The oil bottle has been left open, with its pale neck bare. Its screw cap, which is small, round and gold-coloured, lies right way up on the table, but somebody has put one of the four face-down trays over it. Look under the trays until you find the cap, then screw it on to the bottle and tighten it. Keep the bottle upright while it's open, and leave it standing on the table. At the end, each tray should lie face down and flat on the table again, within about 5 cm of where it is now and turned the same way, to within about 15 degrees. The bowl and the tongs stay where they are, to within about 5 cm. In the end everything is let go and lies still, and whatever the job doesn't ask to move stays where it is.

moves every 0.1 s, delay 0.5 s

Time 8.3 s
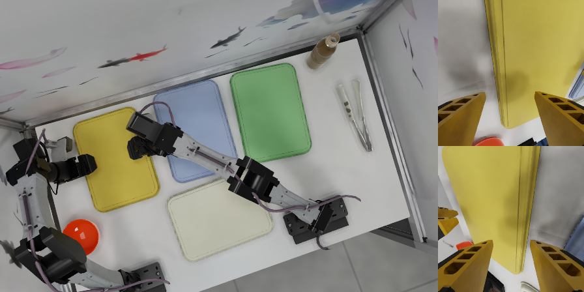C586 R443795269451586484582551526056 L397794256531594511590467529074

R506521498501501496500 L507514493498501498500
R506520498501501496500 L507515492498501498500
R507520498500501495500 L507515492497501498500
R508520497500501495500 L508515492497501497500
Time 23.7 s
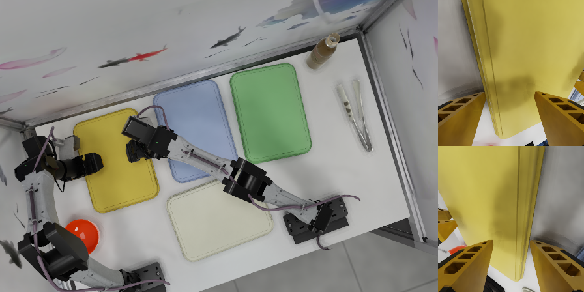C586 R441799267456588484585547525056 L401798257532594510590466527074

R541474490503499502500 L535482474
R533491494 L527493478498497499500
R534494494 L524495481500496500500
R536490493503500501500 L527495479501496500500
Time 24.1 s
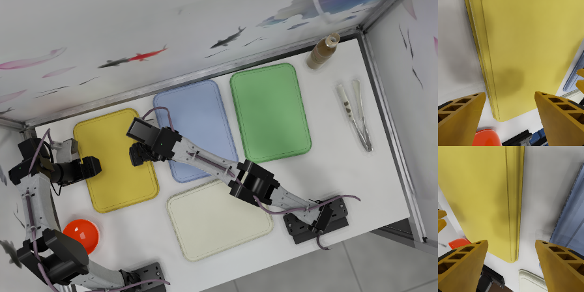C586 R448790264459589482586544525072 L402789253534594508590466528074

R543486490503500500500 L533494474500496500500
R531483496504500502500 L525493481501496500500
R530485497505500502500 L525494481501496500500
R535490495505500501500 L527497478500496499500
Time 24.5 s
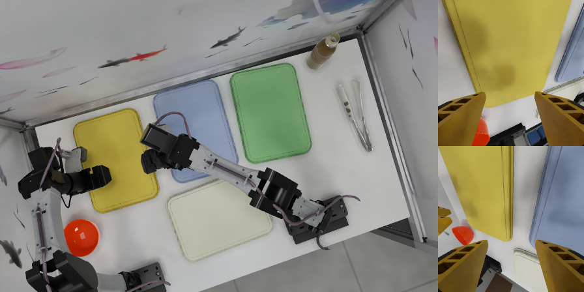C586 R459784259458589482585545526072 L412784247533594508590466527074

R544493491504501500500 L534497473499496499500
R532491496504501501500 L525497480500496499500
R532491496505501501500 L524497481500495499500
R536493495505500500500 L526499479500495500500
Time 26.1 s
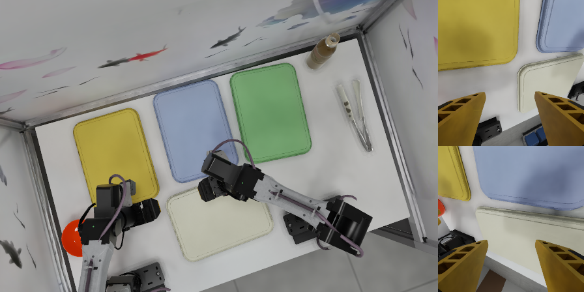C586 R502782240463591482586540530072 L449782223533594510590465528074

R543510489504500497500 L522512475498493502500
R533507493504500498500 L514510481498492502500
R527509495503500498500 L509511485498491502500
R525512496503500498500 L507513487499492503500
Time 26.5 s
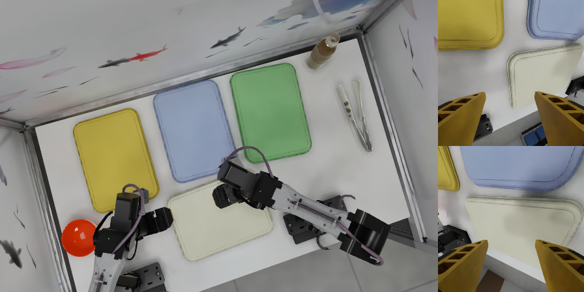C586 R512782235464592483587539531072 L458782217534594510589465527074

R525513496503501498500 L506513487499493503500
R522512497503501498500 L503512489499493503500
R519510499503501499500 L500510491499494502500
R517509499503501498500 L499509492500494502500
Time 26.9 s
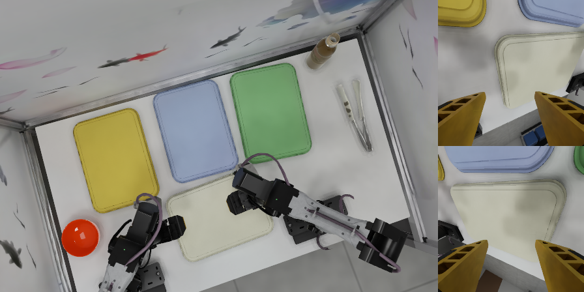C586 R523784231466593484587537532072 L467784211534593510589464527074

R515508500503500499500 L499509493500495502500
R514508500503501498500 L499508494500496502500
R514508500502501498500 L498508494500496503500
R514508500502501498500 L498509493500496503500
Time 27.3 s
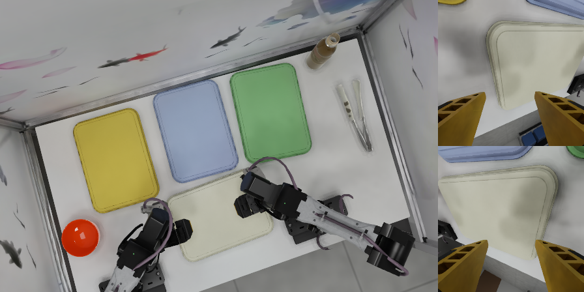C586 R528787228467593484587537532072 L471787208534594510589465530074

R513507500 L496509494500496503500
R511506501 L494508496500496503500
R508505502 L493506498500496503500
R508505503 L493506498500497503500
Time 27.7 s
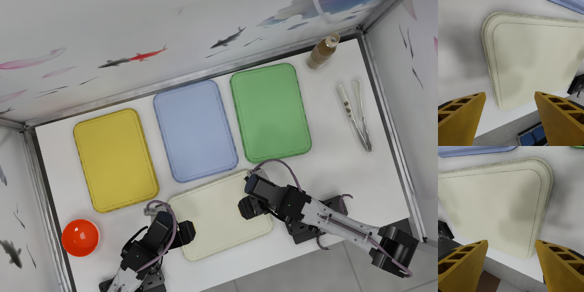C586 R531788227467593485587536533072 L473788206534594510588465531074

R508505503 L493506497500497502500
R508505503 L493506497500497502500
R508505503 L493506497500497502500
R508505503 L493505498500497502500
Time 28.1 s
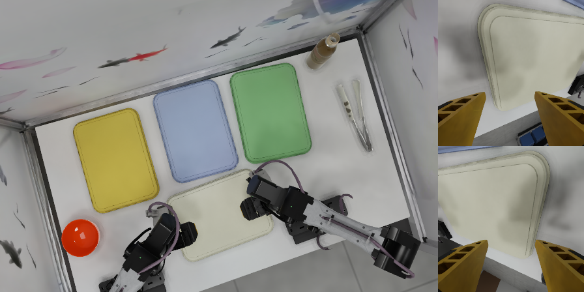C586 R532789227467593485587536533072 L475789205533594510588465531074

R506504502 L493505498500497502500
R503502502 L493505498501497502500
R502501501 L493505497500497502500
L493505498500497502500
L493505498501498502500
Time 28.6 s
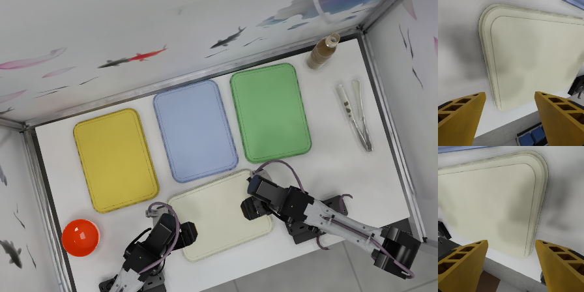C586 R533790227468593485588535532072 L474789205533594510588465532074

L494505498501498502500
L493505497500498502500
L493505497500498503500
L493505497500498503500
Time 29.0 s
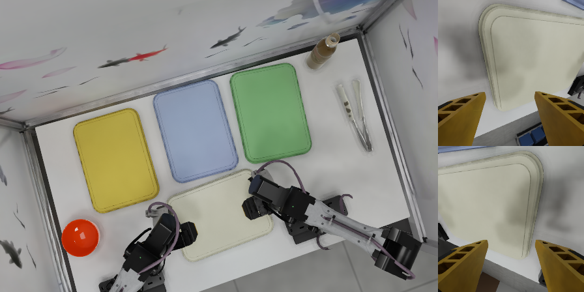C586 R534790227468594486588535533072 L474789206533594510588465532074

L493505497500498502500
L493505498500498502500
L493505497500498502500
L493505497500498503500
L493505497500498503500
L493505498500498502500
L493505498500498502500
L493505497500498502500
L493505497500498503500
R501508500 L493513498500498503500
R503514501 L492520498
R503517501 L491525496500499503500
R502515501 L490524495499499503500
R501511500 L490518496499499503500
R500508500 L491515495499499503500
R500507500 L491514495500499503500
R499507500 L490514495500499503500
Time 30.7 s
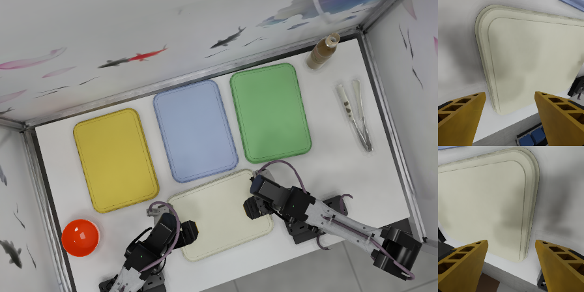C586 R535793227468594487588534532072 L475791206534593511588464532074

R499508500 L490515495499499503500
R499508500 L491515495499499503500
R499508500 L491514495499499503500
R499506500 L491511495499499503500
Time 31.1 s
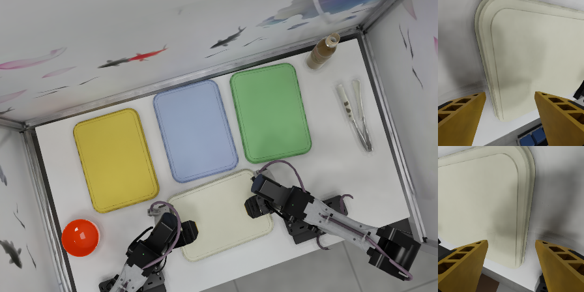C586 R537797228469594487588534532072 L475795206534593511588464531074

R499505500 L491511495499499503500
R499505499 L490511495499499503500
R499505499 L490511495499499503500
R500505499 L490511495499499504500
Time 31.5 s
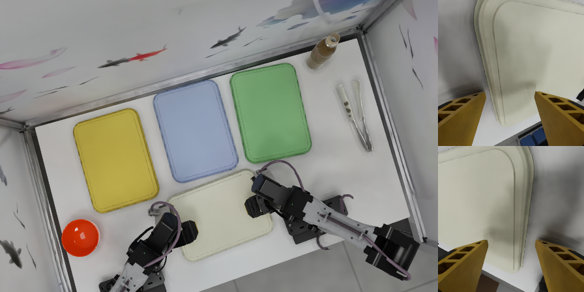C586 R537799228469594487588534532072 L474798206534593511588464531074

R500505499 L490511495499499504500
R500505499 L490511495499499504500
R500505499 L490511495499499503500
R498503499 L495508497498499503500
R497501498499500499500 L500505499498499504500
R494500498499500500500 L501504500498499503500
R491499497 L501504500
R488498496498500501500 L500503500500499501500
R486498496498500502500 L501502500
R483495495497499504500 L504500501500499499500
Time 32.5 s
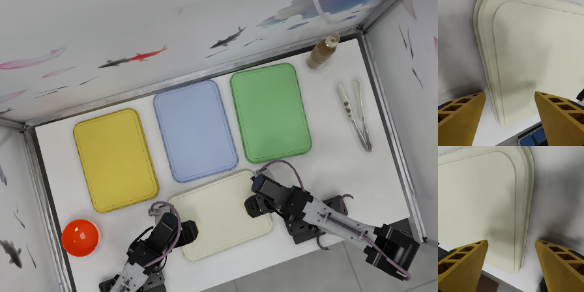C586 R536799228468594488588534532072 L475798206534594511588465531074

R481493493496498506500 L508497503501500497500
R480491492496497507500 L510495503501500495500
R480489490495497508500 L512492504501500494500
R480488490494497508500 L513491504501500493500
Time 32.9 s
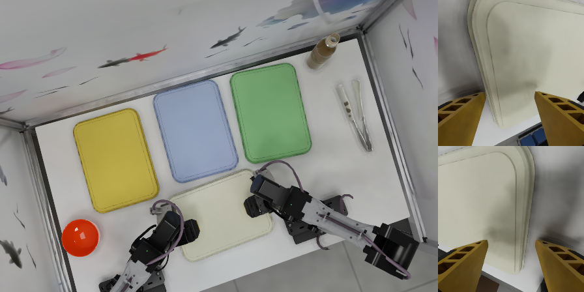C586 R536799228469594488589533532072 L476798206533594510589466531074

R477486489494496509500 L516489505501501492500
R477486489494496510500 L516488505502501492500
R476485489494496510500 L517487506502501492500
R476479489494496510500 L517481506502501492500
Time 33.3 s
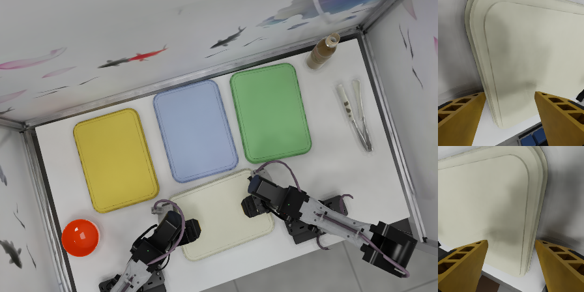C586 R534799228468594488588534532072 L477798207534594511589465530074

R476474489494496510500 L517476506502501491500
R476465490494496511500 L517467507502501491500
R474458492495497512500 L516461507503501491500
R474448494496497512500 L514451508504500492500
R474441494496497512500 L513445507505500492500
R475434494496497512500 L513437507505500492500
R476430494496497512500 L512434507505500492500
R477428494496497512500 L512432507505500492500
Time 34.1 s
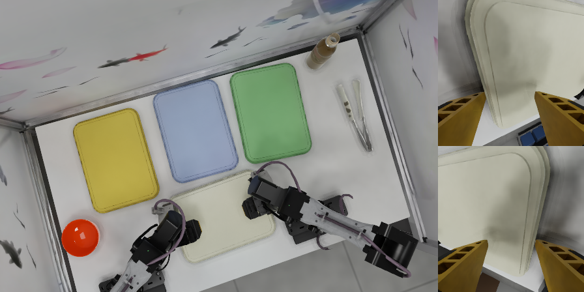C586 R535796227469594486589534532072 L477795206534594508589465531074

R477428494497498512500 L511432506505500492500
R478428493497498512500 L511432506505500492500
R478428493497498512500 L511433506505500492500
R478447493496497511500 L511451506505500492500
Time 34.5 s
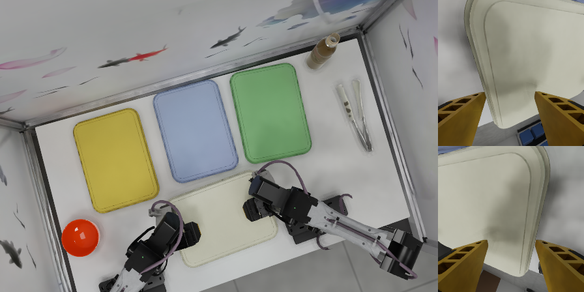C586 R535783226470594485589533532072 L477782206534594507589466531074

R478467493496497511500 L511471506505500493500
R479479491495497510500 L511484505503501493500
R479481490495497510500 L511486504502501493500
R479480490495497511500 L512486504502501492500
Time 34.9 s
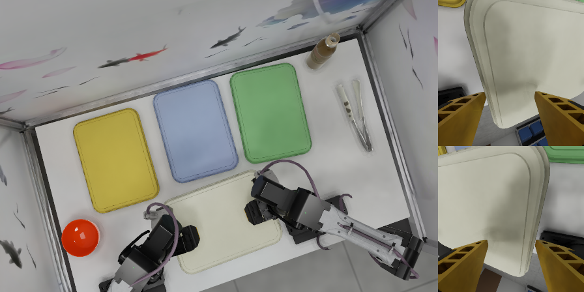C586 R535764226470594485589533531072 L477763206533594506589466531074

R479480490495497511500 L512486503503501492500
R479480490495496511500 L511485503503501492500
R479480490495496511500 L511486503503501492500
R479485489495496511500 L511490502503501492500
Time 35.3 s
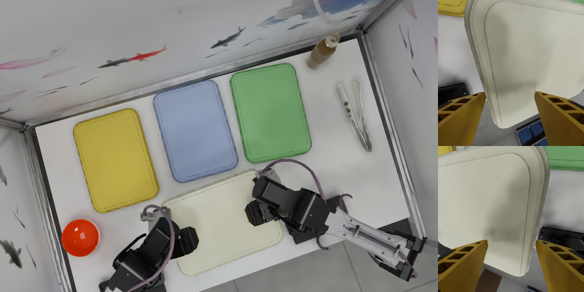C586 R534759227470594486589533532073 L477757206533594508589466531074

R478490487495497511500 L510495500503501492500
R478500486495497511500 L510505499503501492500
R479510483494496510500 L510515496502501492500
R479517481493496510500 L511522494501501491500
R479520480492496510500 L511525493501501491500
R479521479492497510500 L512526493501501491500
R479521479492497510500 L513526493501502491500
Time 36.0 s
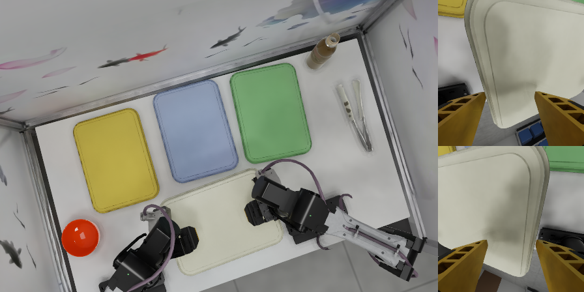C586 R534759228470594488589533532074 L477758207533594509589466531074

R479520480492497511500 L513526494501502491500
R478519480492497511500 L513525494501502491500
R477516480492496511500 L514522495502501490500
R477513480492496511500 L514519495502501490500
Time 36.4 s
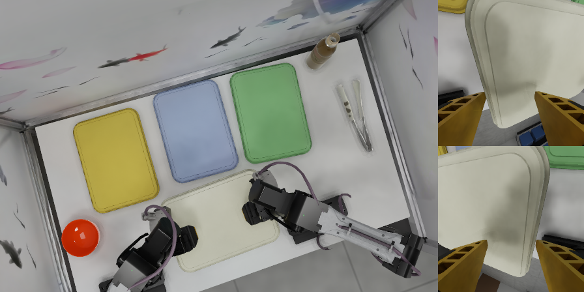C586 R533770227470595489589532533074 L476769206532594511589466531074

R476510481492496511500 L514515495501501490500
R476508480492496510500 L515512496501502490500
R476504482492497510500 L516509498501502491500
R477502484492497510500 L516507499501502491500
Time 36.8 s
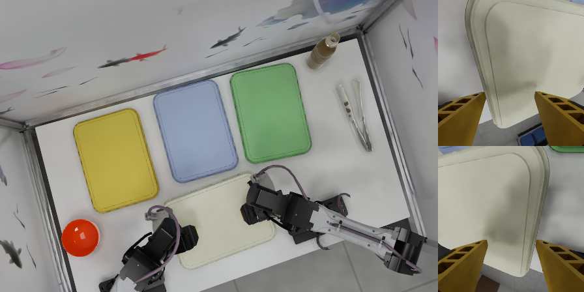C586 R533783225469595490589533532074 L475781204532594511589466531074

R477494485493497511500 L516500500501502491500
R476492486493496511500 L516498501501502491500
R476492486493496511500 L516499501501502491500
R478492487493496510500 L514500500501501492500
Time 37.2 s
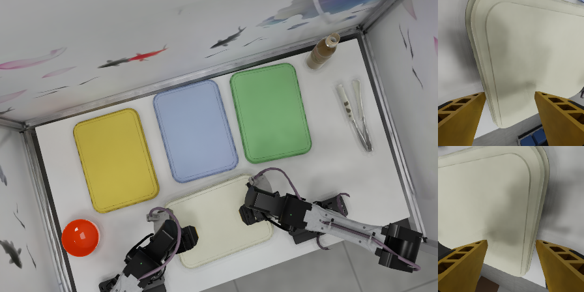C586 R532792224469594490589533533074 L475790203533594512589465531074

R479491487493496509500 L513498499501501492500
R480491488494497509500 L511498499500501493500
R481493488494497508500 L509500499500501494500
R483494489494497507500 L508501499500501495500
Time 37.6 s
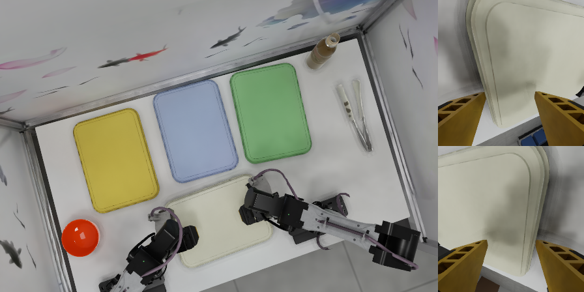C586 R532796223469594490589533532074 L475794203533594512589465531074

R483492489494497507500 L508499498500501495500
R483491489494497508500 L509497499500501494500
R483491489494497508500 L509497499500501494500
R483490489494497508500 L508497499500501494500
